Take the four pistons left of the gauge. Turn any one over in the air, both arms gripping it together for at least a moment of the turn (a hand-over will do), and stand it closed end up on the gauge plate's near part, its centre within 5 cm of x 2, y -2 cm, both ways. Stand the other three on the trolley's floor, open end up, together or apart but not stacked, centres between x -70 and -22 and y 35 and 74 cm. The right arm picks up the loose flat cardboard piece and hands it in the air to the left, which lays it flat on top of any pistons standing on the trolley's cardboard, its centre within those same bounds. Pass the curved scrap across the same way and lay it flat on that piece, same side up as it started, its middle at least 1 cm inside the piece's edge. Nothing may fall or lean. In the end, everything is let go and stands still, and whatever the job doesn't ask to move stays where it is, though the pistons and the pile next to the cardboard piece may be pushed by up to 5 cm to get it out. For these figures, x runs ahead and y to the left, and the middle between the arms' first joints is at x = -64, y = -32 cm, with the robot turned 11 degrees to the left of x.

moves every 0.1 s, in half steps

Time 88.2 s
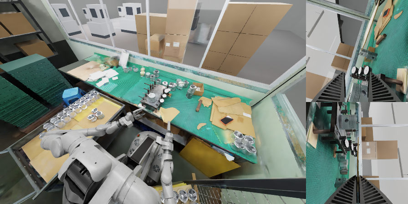C549 R536687356516501599501400501003e513671187 L480685384586501550513596476051e333647317

R459476518503490498498 L613492435536534515500
R482484509 L599488446532530512500
R493488504 L586486455528526510500e538520549
R498490504 L559488470520518508500
R499490503 L541488485515512504500
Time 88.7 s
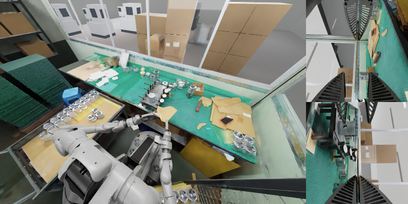C549 R532685358513500599501400500003e514672188 L500685371595502530500600496051e341652328

R499490503 L521494491508506502500
R498490501 L509496499
R501492502
R501496502
R503496501
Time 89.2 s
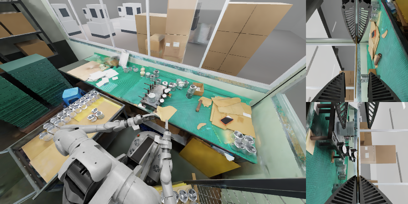C549 R532684358512499599501400499003e514672188 L502684370596501529499600499051e343653329

hold
hold
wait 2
L526500507500500500490
L553500515500500500490
L562488524501500497487
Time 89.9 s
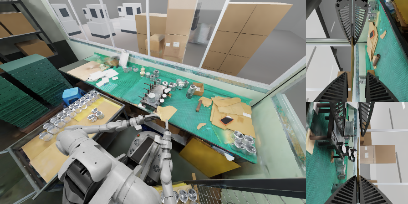C549 R532684358513499599500400499003e514672188 L508686371596502528498600498038e347658329

L557484525501500497493
L545486518
L536488515
L523492509
L513494506
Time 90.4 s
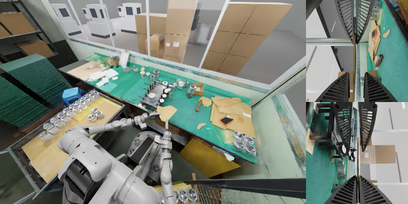C549 R532684358513499599500400499003e514672188 L517685375596502529499600498032e354665332

L506498501502500499468
L501498502500500500468
L500498500500500500487
hold
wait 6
R500498500500500500540
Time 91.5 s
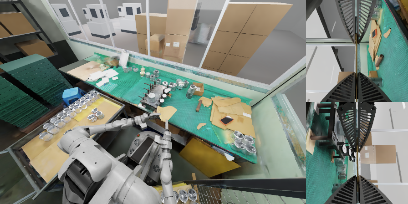C549 R532684358513499599500400499009e514672188 L518685375596501529499600499003e354665332

R500498500500500500540
R500502500500500500531
R500504500498502501509
R500506500
R497504499
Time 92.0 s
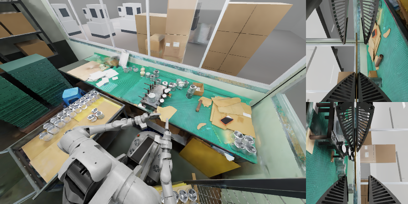C549 R533684358513499599501400499044e513671188 L518685375596502529499600499003e354665332

hold
hold
R499504469499500503500
R500504438501502504500
R513514436501510516500
R528526448499516527500
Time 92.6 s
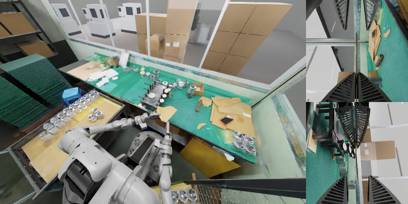C549 R534685349517500598508400498044e510667182 L518685375596502529499600499003e353664331

R562526466501526538505 L449496524500486500498
R578530480502530547505 L398492546498474501498
R589532489503534551505 L375506547495468503498
R595528495504536553500 L375512542496470505498
R597526498504538553505 L375512542496470505498
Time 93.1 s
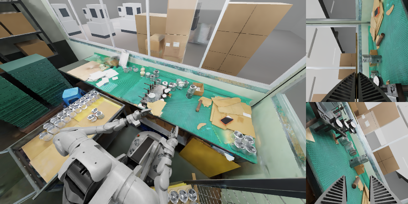C549 R554696344541513590548413490051e497673185 L493680388586501550500600499003e341654324

R597524498504538553500 L375512542494470506498
R597524498505538554505 L373514541493468504498
R599522497507538553500 L373514541495468503498
R599522501507538550500 L375514542495470503498e465454461
R601524508507538550500 L373512543493470504498e468458459
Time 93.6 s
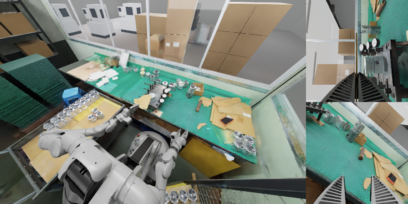C549 R577706342557535574576443468055e488685207 L461678402569503572499600497003e330643314

R605526521509538549500 L373520536494470506498
R608528532509538547500 L371528530495470503498
R609528548512538543500 L370536524494470502498
R612530560512538540500 L366544519494470502498
R611532566512536540500 L365552513495472503498
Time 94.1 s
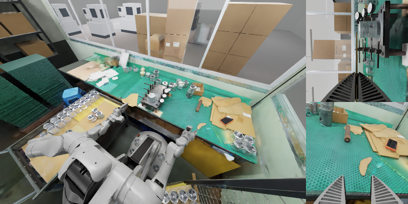C549 R603717350562555556576476439055e495691248 L429684409549507587498600493003e325639300

R610530569512536540500 L365556510497472502498
R595522564510532534500 L367558509496472501498
R577516562510526529500 L367556509494472502498
R553510547509518521500 L367552509496474501498
R535502534506512513500 L369552508496474501498
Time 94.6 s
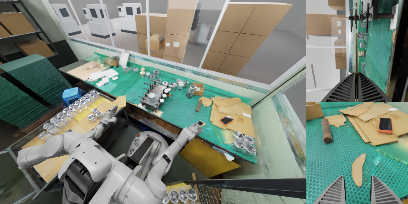C549 R623725361559567545563498422055e506679280 L396697412527510596499599490003e324639287

R518498519504506507500 L370552507496472501498
R508494512 L370548507497472502498
R503496505 L368548511498474501498
R502496503 L367546513498474501498
R501496502 L372546510497474499498
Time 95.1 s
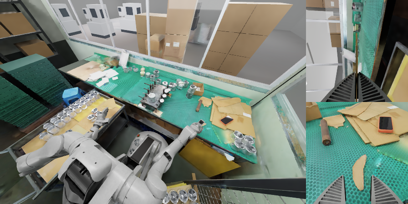C549 R624725362558567545561500421055e507676283 L363710414504513599501599487003e325642280

L373544512497474499498
L378546511498474501498e509522503
L381546512498474501498e511526509
L391552510498476501498
L397554508500476500498
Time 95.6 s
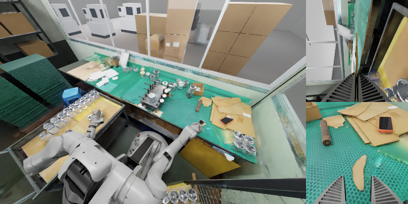C549 R624725363558567546561500421055e507676283 L333723416481515597503599485003e328649280

L411560506499478498498
L416562508499478498498
L419564508499478498498
L421562507499480498498
L433560508499482498498
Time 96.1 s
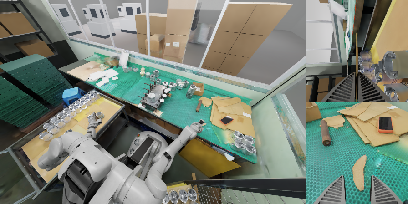C549 R624724363558567546561500421055e507676284 L311739416464517591507598484003e334660285

L444560506501484497498
L464556507501490497498
L478552507502494499498
L494538506
L502530506
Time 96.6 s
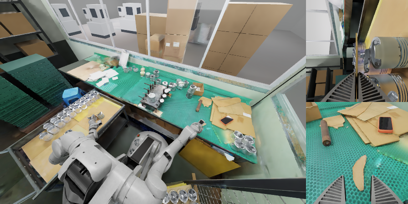C549 R624724363558567546561500421055e507676284 L303751416457517589508598485003e340668292

L506518506
L506510506
L508504504
L507504503
L507502503
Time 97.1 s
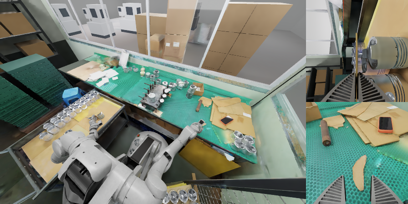C549 R624724363558567546561500421055e507676284 L303753417457517589509599485003e342669294

L507502503
L507502503
L507502503
L507502503
L503502501
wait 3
L502506499500500500514
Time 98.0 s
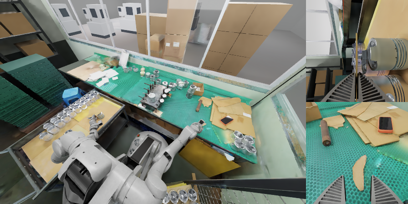C549 R624724363558567546561501421055e507676284 L303754417457517589509599485004e342669294

L502510499500500500511
L502510499500500500522
L500506500500500500515
L503504491500500500514
L505502482501500502508
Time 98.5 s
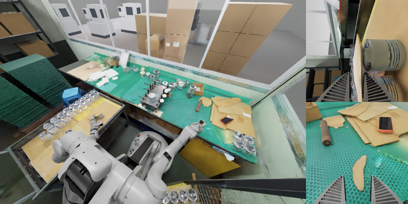C549 R624724363558567546561501421055e507676284 L305756416458518589509598484029e343670294

L511500469501500502505
L511500462
L511486459
L511472459
L507446464
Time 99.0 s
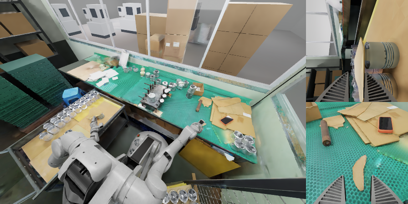C549 R624724363558567546561501421055e507676284 L310752408458518589509598485031e341668286

L508430468
L526416481498506501507
L543410488498512501507
L567410504500520500519
L585418513499526498516
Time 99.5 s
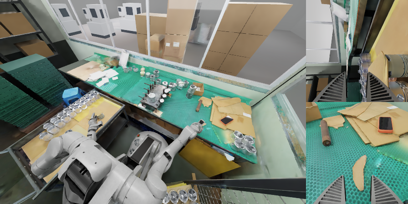C549 R624724363558567546561501421055e507676284 L322732408468518593509598484046e332655276

L584428519499526498524
L579438517500524500517
L557456513500518500509
L537470509500512500500
L517486503
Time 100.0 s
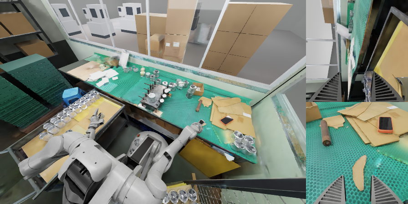C549 R624724363558567546561501421055e507676284 L337721411483519597508598483065e327645276

L506492501
L498496501
L498496501
L497496499
L496496501
L496496501
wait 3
R522526514
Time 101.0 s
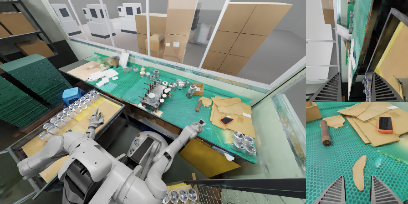C549 R625725363558567546561501421055e508676284 L338720411484518597508598483065e327645276

R543552529
R545558532
R542552530499498498500
R533542524
R524536515
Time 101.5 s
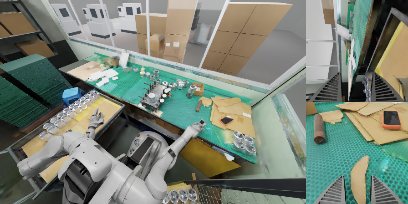C549 R634738370558567546562500421055e515672287 L337720411484518597507598483065e327645276

R516524509
R511516505
R506506501
hold
hold
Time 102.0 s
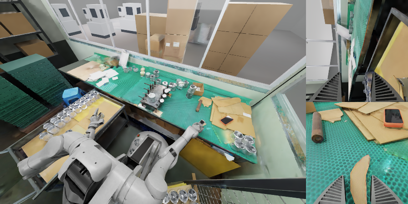C549 R635741371558567546562500421055e517670288 L337720411484518597507598483065e327645276

hold
R502504499
R502506499
R502508499
R502508499
R502508499
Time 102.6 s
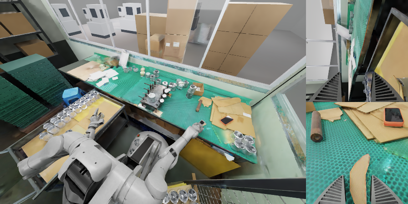C549 R636742371558567546562500421055e517670288 L337720411484518597507598483065e327645276

R500508500
R500508500
R500508500
R502504499501500502467
R501502497501500502467
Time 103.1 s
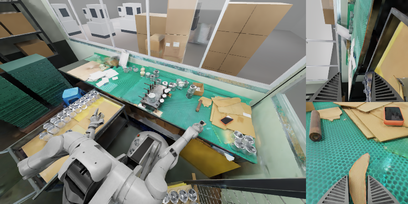C549 R636743371558567546562500421035e518670288 L337720411484518597507598483065e327645276

R497502499500498500484
R497504499498498501493
R497506499498500501492
R496502501500500500492
R496502501
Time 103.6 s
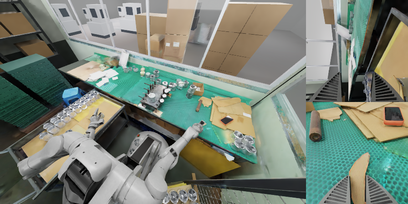C549 R636743371558567546562501421031e518670288 L337720411484518597507598483065e327645276

R497504499
hold
hold
L552484516499510498500
L600468532499518498500
L624460538501522497500
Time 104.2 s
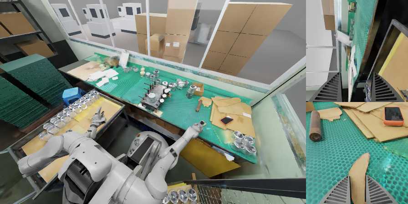C549 R636743371558567546562501421031e517671287 L349716415491519598507598482065e326644280

L625462537501524497500
R478478500498492494490 L626460541501524497500
R458454499497484485490 L627460540500522500500
R435440493498476475490 L627456540502522499500
R417440488498468468490 L629454542501524497500
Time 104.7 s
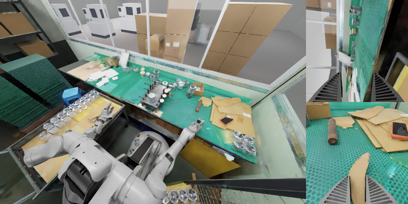C549 R626732373559559554572491431031e509679277 L380707424511519597505598480065e325643291

R400442483497462463490 L629456542501524497500e504492572
R397438479495462460490 L626454541502522499500
R397436482496460457490 L626456539501522497500
R396436485496458457490 L627454540501524497500
R399440488496458455490 L628458530501526497500
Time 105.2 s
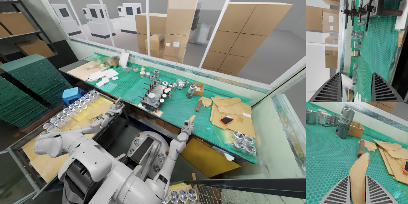C549 R600715372554540574583462460031e500691246 L410697434530519593503598479065e328641308

R403444495496456455490 L629458518502528496500
R407452501496454455490 L627464493503530498500
R412454505495454453490 L624468478502532499500
R415458509495452453490 L624474456502534499500
R414458511497452452490 L624476442502536499500
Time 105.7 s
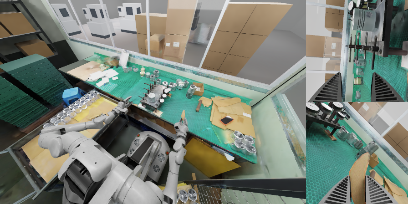C549 R577703374533525591571429494031e508689221 L441690429554517582499598480065e331638319

R417460512497452452490 L623478435502538499500
R418460511497452452490 L623478435502538499500
R418458511497452452490 L621480437502538499500
R421456511497452452490 L621478439503538501500
R422454513497452452490 L621478439504538502500e524510537
